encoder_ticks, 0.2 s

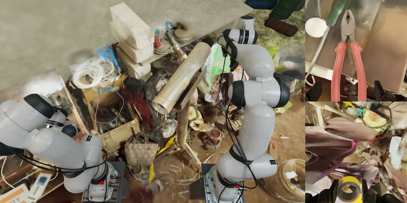R joints 4 33 -15 -76 0 100 -93, 668 -479 273, -15 -11 -98, 98 -12 -14, 40. L joints 81 10 -27 -159 151 164 -148, 224 629 28, 20 40 -89, 81 -59 -8, 83. Camera -163 50 1195, 51 1 -86, 2 -100 0
2098,2419,1874,1184,2053,3187,985,40,2973,2164,1741,240,3771,3912,359,83

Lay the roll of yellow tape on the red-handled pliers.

2097,2425,1874,1209,2055,3159,984,0,2969,2127,1738,226,3751,3925,361,82
